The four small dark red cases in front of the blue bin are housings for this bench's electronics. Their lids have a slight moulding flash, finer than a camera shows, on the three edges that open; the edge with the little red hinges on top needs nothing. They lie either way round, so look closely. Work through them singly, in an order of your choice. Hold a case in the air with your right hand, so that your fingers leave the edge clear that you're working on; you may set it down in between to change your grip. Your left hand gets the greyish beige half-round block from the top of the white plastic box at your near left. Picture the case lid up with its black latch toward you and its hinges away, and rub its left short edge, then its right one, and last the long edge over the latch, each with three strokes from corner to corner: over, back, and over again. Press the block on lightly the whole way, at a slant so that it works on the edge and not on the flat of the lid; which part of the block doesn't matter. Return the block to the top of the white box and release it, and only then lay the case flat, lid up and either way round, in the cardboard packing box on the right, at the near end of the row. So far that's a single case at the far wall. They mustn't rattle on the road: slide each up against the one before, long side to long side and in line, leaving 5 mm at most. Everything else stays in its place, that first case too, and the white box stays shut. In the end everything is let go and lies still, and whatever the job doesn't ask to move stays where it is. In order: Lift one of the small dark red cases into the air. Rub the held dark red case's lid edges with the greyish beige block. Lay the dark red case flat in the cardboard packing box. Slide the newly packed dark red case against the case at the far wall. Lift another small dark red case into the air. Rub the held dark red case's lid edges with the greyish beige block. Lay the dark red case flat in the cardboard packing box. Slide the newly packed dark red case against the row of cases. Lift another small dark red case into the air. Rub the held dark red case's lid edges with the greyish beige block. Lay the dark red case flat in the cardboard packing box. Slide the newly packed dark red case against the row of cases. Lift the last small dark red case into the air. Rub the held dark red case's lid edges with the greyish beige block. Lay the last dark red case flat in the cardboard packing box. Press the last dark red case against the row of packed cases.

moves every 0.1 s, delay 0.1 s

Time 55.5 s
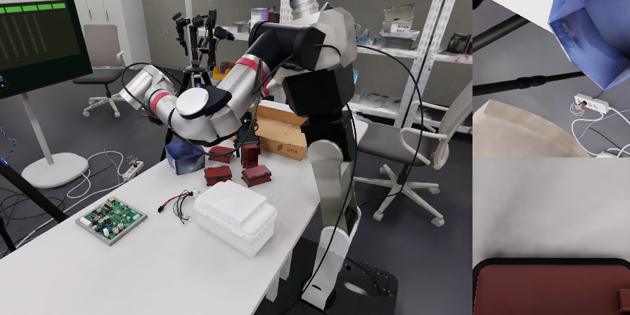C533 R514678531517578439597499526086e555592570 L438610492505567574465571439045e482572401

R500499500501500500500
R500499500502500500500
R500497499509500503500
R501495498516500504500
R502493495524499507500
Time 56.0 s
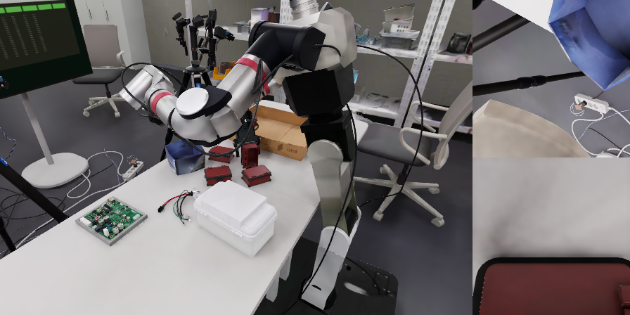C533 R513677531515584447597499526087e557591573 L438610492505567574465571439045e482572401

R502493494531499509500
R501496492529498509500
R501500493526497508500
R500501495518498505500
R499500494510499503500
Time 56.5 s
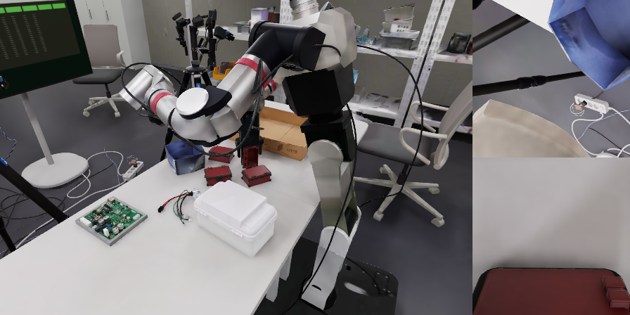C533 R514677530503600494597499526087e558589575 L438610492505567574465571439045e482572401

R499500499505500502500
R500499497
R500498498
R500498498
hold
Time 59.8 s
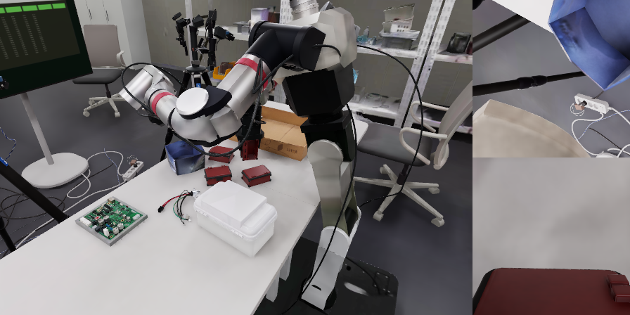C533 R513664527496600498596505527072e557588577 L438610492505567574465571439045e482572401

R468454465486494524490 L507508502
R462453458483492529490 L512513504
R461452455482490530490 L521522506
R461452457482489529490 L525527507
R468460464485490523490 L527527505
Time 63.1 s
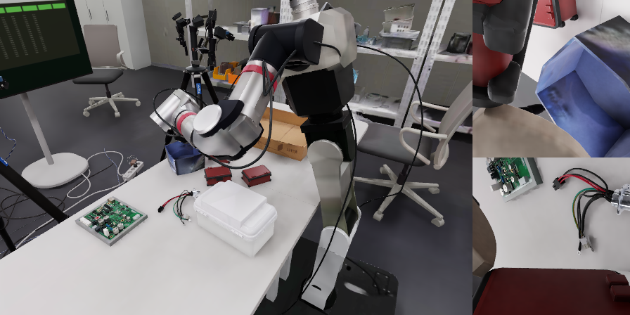C533 R484627496441562448558577527072e563589578 L457628494507567574463570439045e494580397

L503501499
L503502499
L500500500
hold
hold
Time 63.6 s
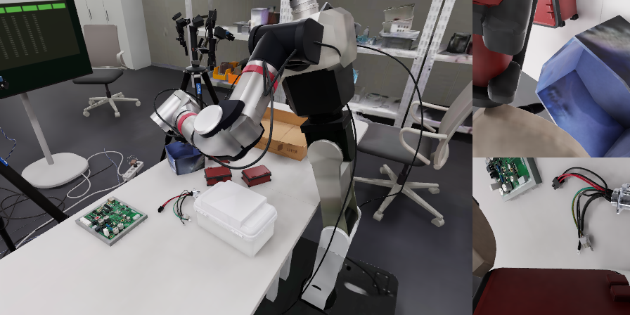C533 R485627496441562448558577527072e563589578 L457628494507567574463571439045e494580397

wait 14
R499500501
L502500501
L503498501
L505495503
L507493505
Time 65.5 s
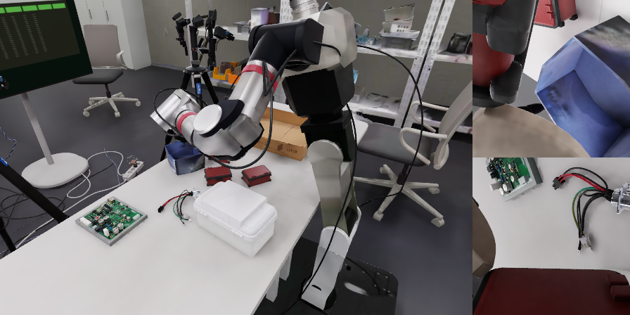C533 R485627496441562448558577527072e563589578 L457628494506567574464570439045e494580397

L508492506
L508492506
L508492506
L509492506
L509492507
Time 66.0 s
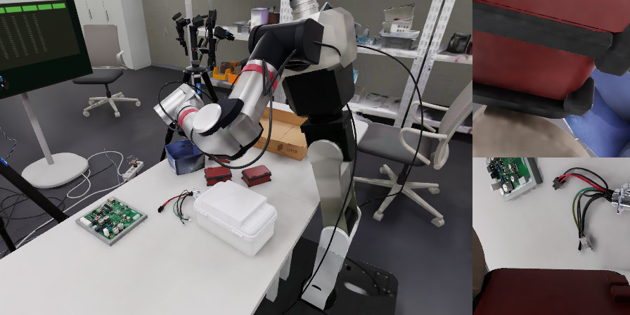C533 R484627496441562448558577527072e563589578 L460624497506567574464570439045e493579397

L509493507
L509493507
L509492507
L509492507
L509492507
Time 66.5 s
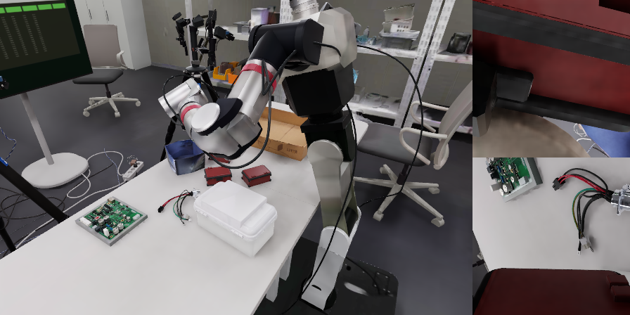C533 R484627496441562448558577527072e563589578 L464621500506567574464570439045e492579397

L509493507
L509493507
L509492507
R501500499 L510492507
L510492507
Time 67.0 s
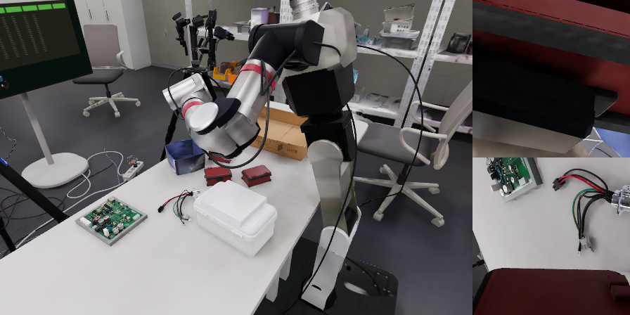C533 R484627496441562448558577527072e563589578 L467617503506568573464570439045e491579398

L510492507
L510492507
L509492507
L508494506
L506496505
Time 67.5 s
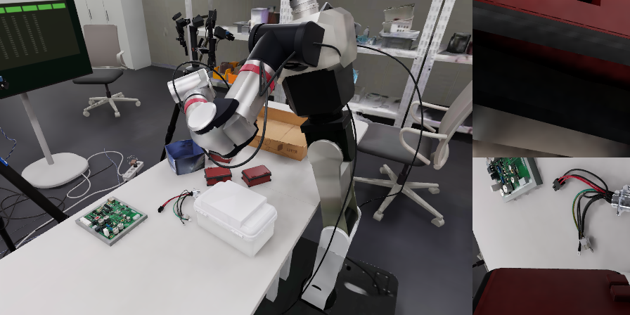C533 R484627496441562449558577527072e563589578 L470614505506568573464570438045e490580400

R501500499 L504497503
L503498501
L502499501
L502499501
L502499501
L502499501
hold
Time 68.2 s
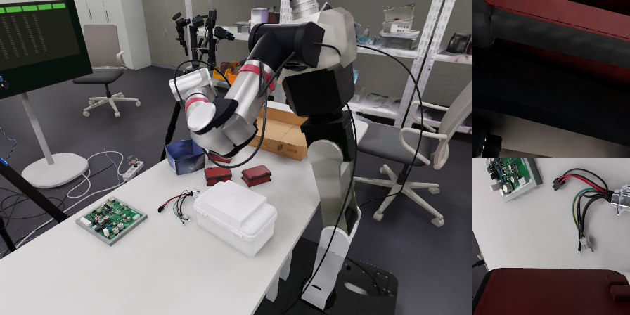C533 R484627496441562448558577527072e563589578 L471613506507567574463570439045e490580400

L499501499
L498502498
L496504496
L493507494
L491509492
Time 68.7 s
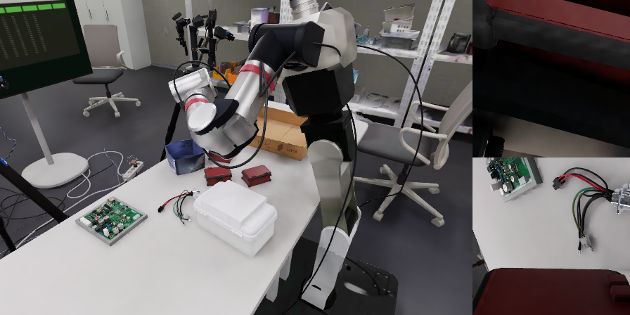C533 R485627496441562448558577527072e563589578 L471613506508566575463571440045e491580400

L491509492
L491509492
L491509492
L491509492
L491509492
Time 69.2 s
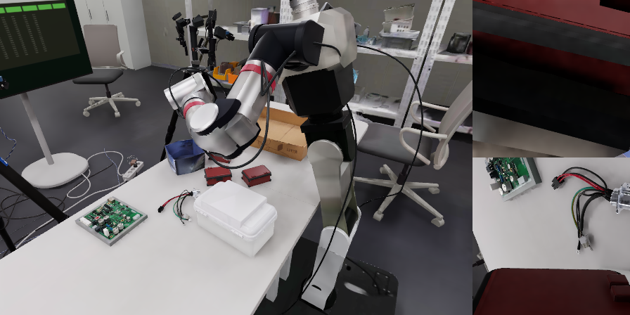C533 R485627496441562448558577527072e563589578 L468617503508566575463571440045e492580398

L491509492
L492509492
L492509491
L491510491
L491510491
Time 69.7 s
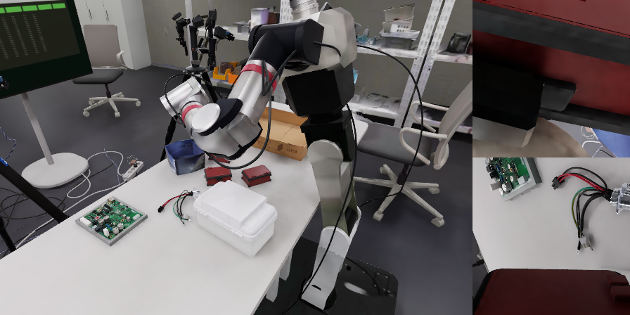C533 R485627496441562448558577527072e563589578 L465620500507566575463571440045e493579397

L492509491
L492509491
L492510491
L492510491
L492510491
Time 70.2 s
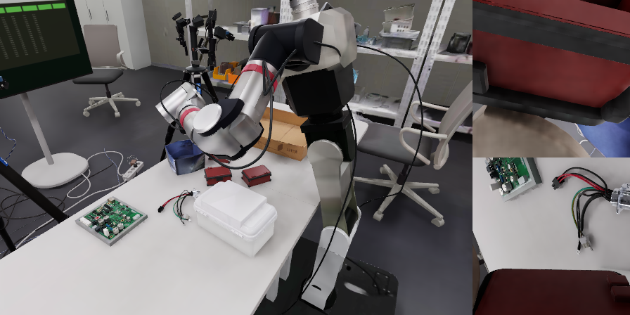C533 R485627496441562448558577527072e563589578 L462623497507566575463571440045e494579397

L492510491
R501501500 L493510491
L493510491
L493510491
L494508493
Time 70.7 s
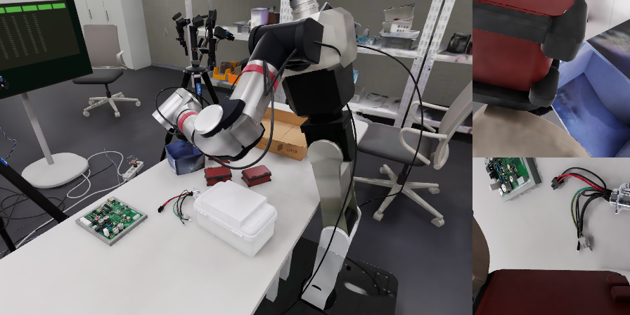C533 R485628496441562448558577527072e563589578 L459627494507566575463571440045e494580396

L495506494
L496505496
L497504497
L498503497
L499502497
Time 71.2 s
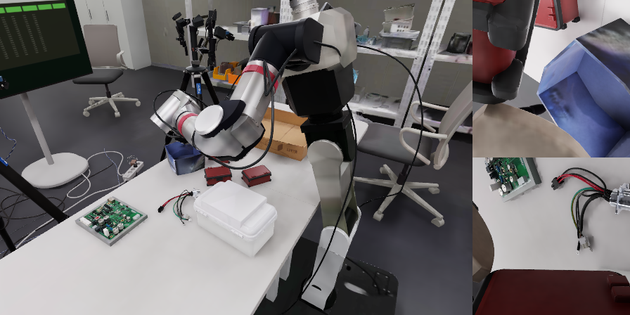C533 R485628496441562448558577527072e563589578 L458628493507566574464571440045e494580397

L499502497
L499502498
L499502498
L499502498
L500500500
L501499501
L504496503
L506494506
L508492508
L510491509
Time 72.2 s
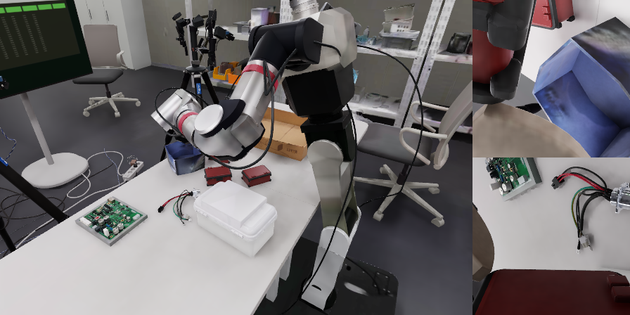C533 R485628496441562448558577527072e563589578 L458628493506568573464570438045e494579396

R500500499 L508491507
L508491507
L508492508
L508492508
L508492508
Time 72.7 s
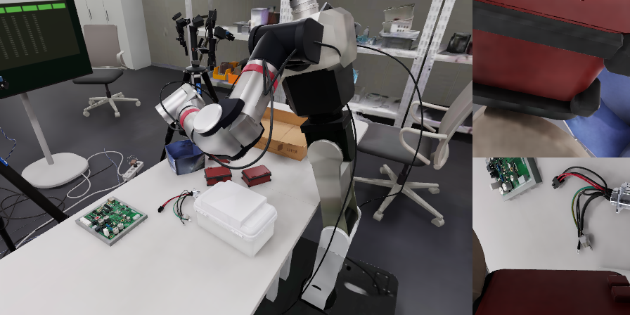C533 R485627496441562448558577527072e563589578 L461624496506568573464570439045e494579396

R500501499 L508491508
L508491508
L508491507
L508492507
L507492508
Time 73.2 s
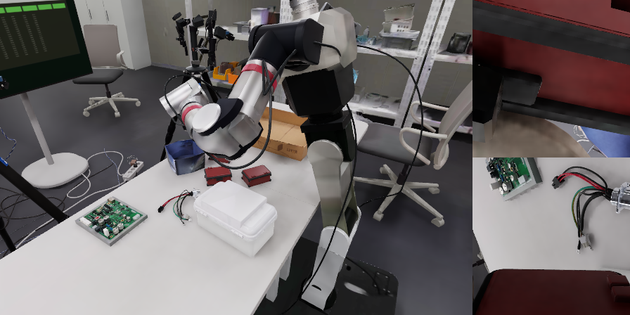C533 R485628495441562448558577527072e563590578 L465621499506568573464570439045e493579397

L508491508
R500500500 L508491508
L507491508
L507491508
L508491508
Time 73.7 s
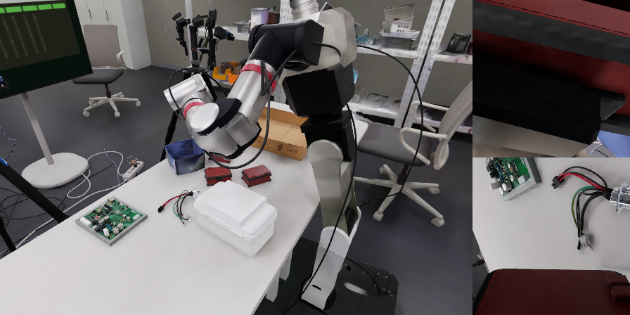C533 R485628495441562448558577527072e563590578 L468618502507568573464570438045e492579398

R500500501 L508491508
L507491508
R499500501 L507491508
L506493506
L505494505
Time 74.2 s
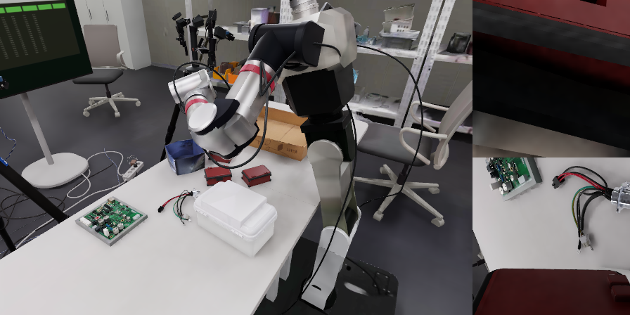C533 R485628495441562448558577527072e563590578 L471614505506568573464570438045e491580399

L503496503
L502497502
L501497502
L501497502
L501498502
L501498502
L501498502
hold
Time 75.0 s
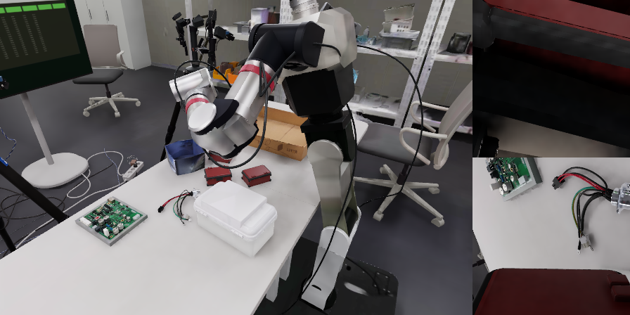C533 R485628496441562448558577527072e563589578 L471613506507567574464570439045e490580400

hold
R500499500
hold
L498496497499499501490
L496493494
R501501501 L488496484495499501490
R501502502 L481500474490498501490
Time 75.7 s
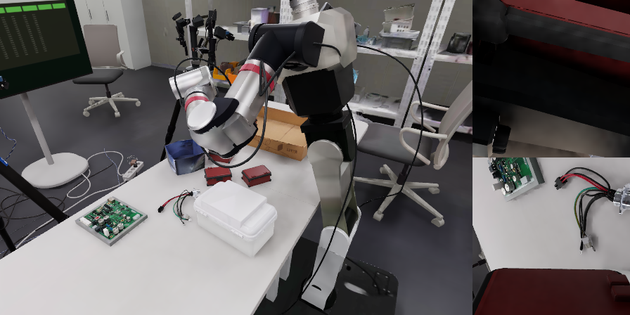C533 R484627496441562448557577527072e563589578 L471612504506569572464569438045e490578399

R505502511502503497490 L477507461486496502490
R508503520504505495490 L477512452483496502490
R513503532505508492490 L484518446481496502490
R517504542506511490490 L491520444481497502490
R519505549506512488490 L504525442481498501490
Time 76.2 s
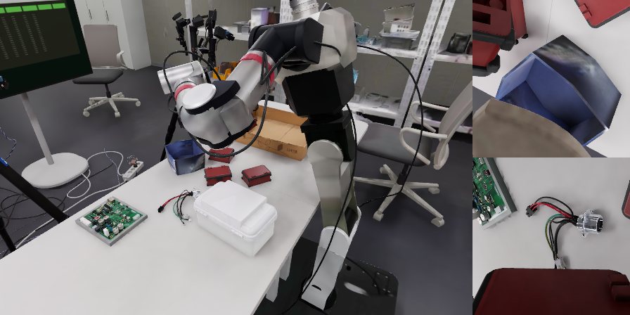C533 R488629507442571459567570526072e567587582 L463617482502586551467548419045e489566391

R521505552506513487490 L512528441481499502490
R521505555507514487490 L525533439481499501490
R522505554506513487490 L533535438482500500490e522478480
R522505555505513488490 L542538439483501500490e524481482
R522506555504514488490 L547540440483501500490
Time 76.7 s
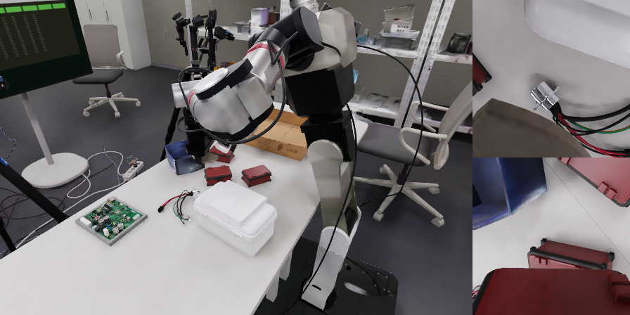C533 R499632536454587482586549515072e576579591 L474634451499598519467518407045e499557381

R522506555503514488490 L545536452486501499490
R521506556503514488490 L539531463490501499490
R521506556503514488490 L523524479495500499490
R522506555502514489490 L513520489497499499490
R522506555502514489490 L502515496
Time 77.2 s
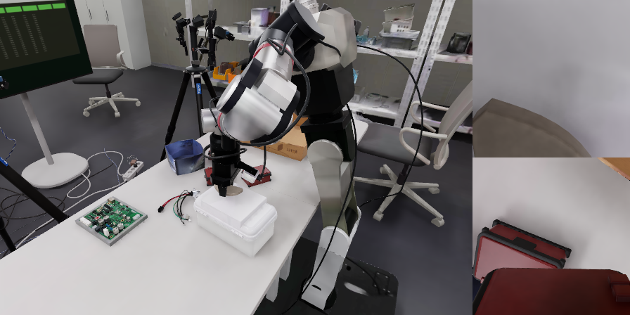C533 R509635566471596497596528493072e584570598 L493650432501600501466501406045e511557377

R522506556501514489490 L500512499
R522506555500514491490 L497507499e497502501
R522506556500514491490 L498503499e497499501
R522506555499513492490 L498502499
R522506555498514492490 L498502499
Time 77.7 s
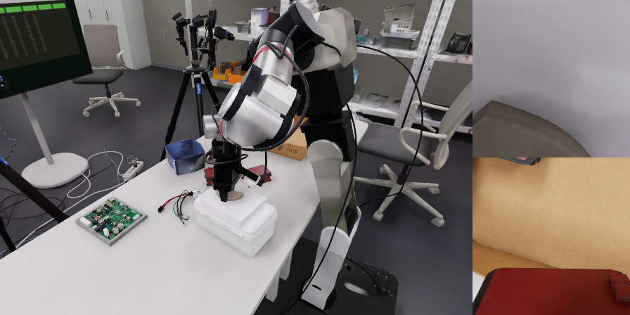C533 R520638595489599503595511470072e590563600 L493654432501600500466500406045e511560378

R520506551498513493490 L498501499500500500523
R518504547498511495490 L498501499500500500523
R513503535499509497490 L498501498500500501518
R510502525499507498490 L498500498
R504501512499503499490 L500499499
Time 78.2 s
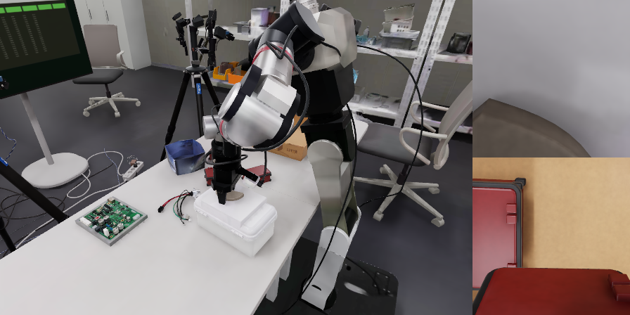C533 R529640619499600501587501451072e590561601 L493654432500600500466500406066e511560378

R501501505 L499497500
L496486501500500499500
L494477501499499498500
L488475503498498497500
L486476504498497496500
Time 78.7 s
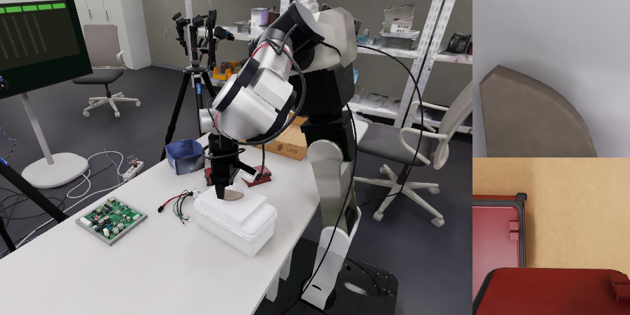C533 R530640622500600501586501449072e589561601 L492648432503600499467500405066e508556378

L486483505
L491490503500499499500e483486504
L496495501e487489503
L497499499
hold
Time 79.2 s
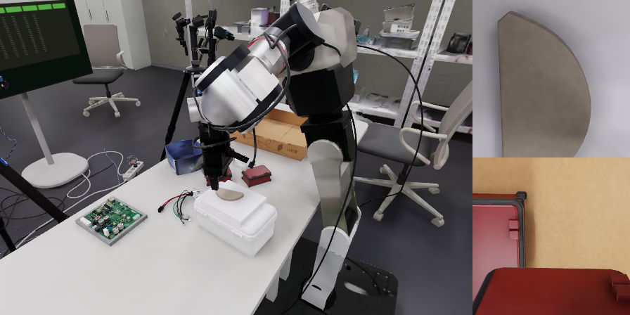C533 R530640621500600501586501450072e589561601 L487642433507600498470501405066e500550379

hold
R504507502
R507513504
R517530509
R523543514
R530553517499502498490
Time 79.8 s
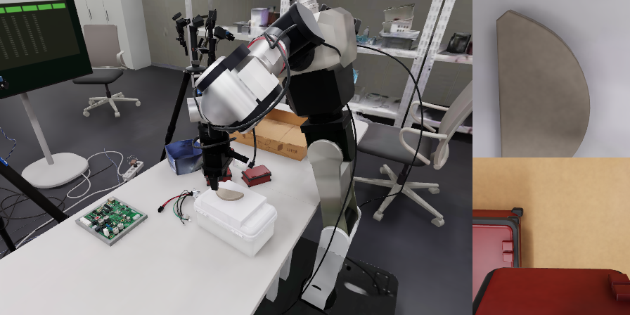C533 R534649624499600501587501450072e589564600 L487642433507600498470501405066e500550379

R530556518
R525548514
R518537510
R508523506
R502514501
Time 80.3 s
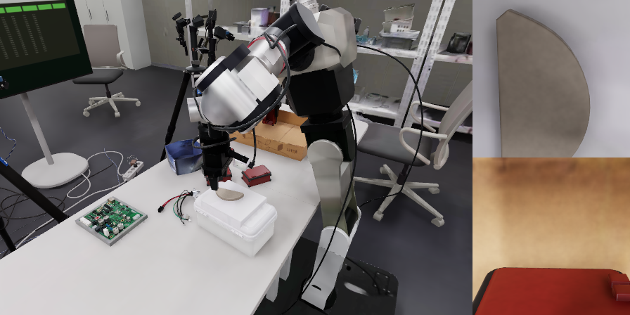C533 R546673632501600500586499449072e586576594 L487642433507600498470501405066e500550379

R499507500
R500504500
R500501501500500501514
R499500501500500501512
R500500501500501500509
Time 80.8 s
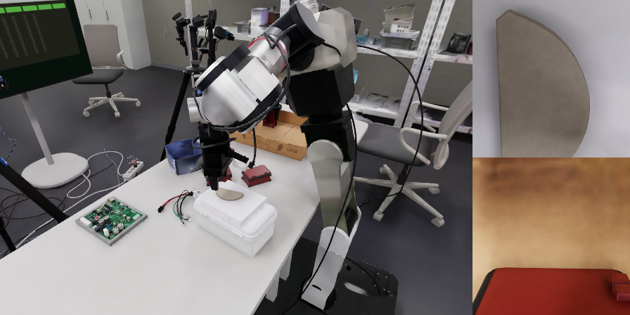C533 R546676632501600500586500449077e583578593 L487642433507600498470500405066e500550379

hold
hold
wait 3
R501495501
R502489503
R504480506
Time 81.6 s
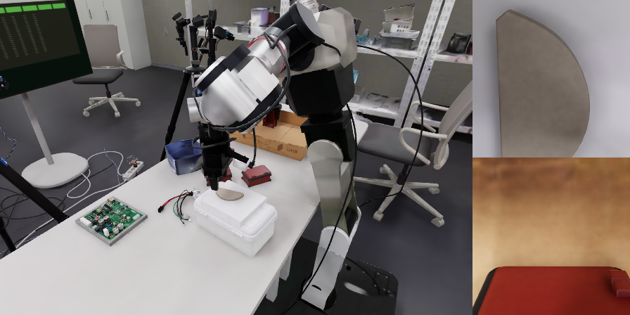C533 R546674632501600500586499448082e584577594 L487642433507600498470500405066e500550379

R505474507
R504477507
R503483505
R502492502500500500460
R501497502500500500460
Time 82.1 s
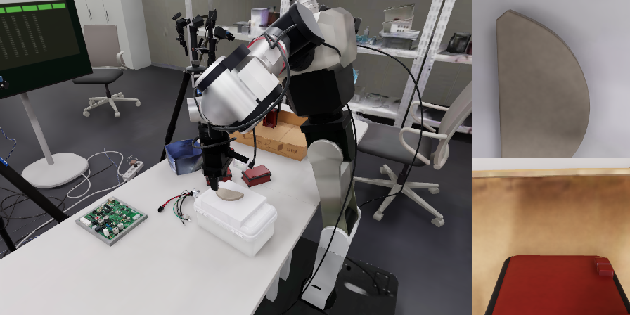C533 R547664635501600500586500448078e589571597 L487642433507600498470500405066e500550379

R501500500500500500460
R501500500500500500460
R500499498502500499460
R499498497504499498490
R495496492510499494490
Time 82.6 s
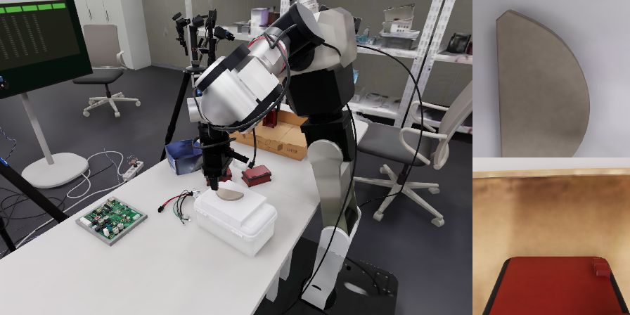C533 R547664635501600501585500448073e590571597 L487642433507600498470500405066e500550379

R492495487515500490490
R489496482518498489490
R488497482520498488490
R486501480518498488490
R486502482518498489490
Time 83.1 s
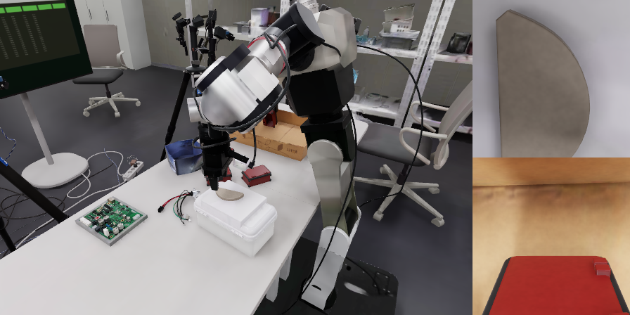C533 R544662628520592532585499447073e587572596 L487642433507600498470500405066e500550379

R490502487513499492490
R493502491508499495490
R497500498504500498490
hold
hold
